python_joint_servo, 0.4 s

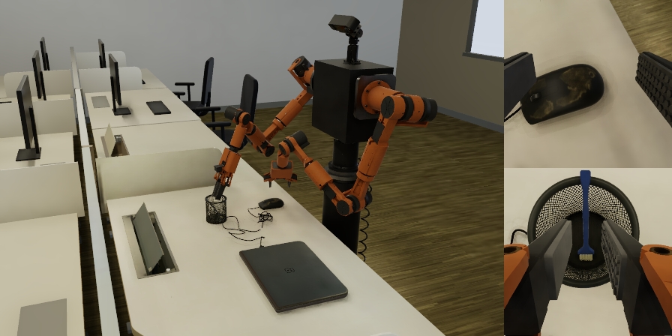R joints 138 -92 -116 -89 13 110 21, 506 -121 109, 39 6 -92, 17 -99 0, 23. L joints -98 -105 155 -107 -29 90 35, 225 -143 104, -23 -65 -72, -94 34 0, 71. Camera 989 1615 880, -32 -88 -34, -94 34 0
right.servo_j([2.404, -1.604, -2.028, -1.555, 0.231, 1.923, 0.363])
right.gripper.move(0.023)
left.servo_j([-1.702, -1.836, 2.699, -1.874, -0.508, 1.565, 0.610])
left.gripper.move(0.071)

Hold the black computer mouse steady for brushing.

right.servo_j([2.429, -1.612, -2.009, -1.587, 0.239, 1.981, 0.362])
right.gripper.move(0.024)
left.gripper.move(0.072)
